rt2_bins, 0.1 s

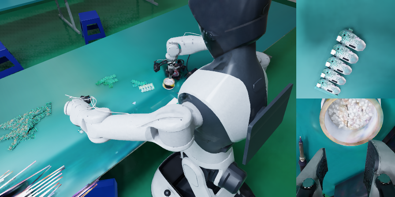R 476 -257 106, 0 0 -100, 77 -64 0, 40. L 577 384 38, 35 -19 -92, -70 -70 -13, 119. Camera -174 501 999, 50 -42 -76, -65 -76 0

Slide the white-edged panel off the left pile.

0 128 128 128 128 128 128 169 128 125 128 121 128 133 0
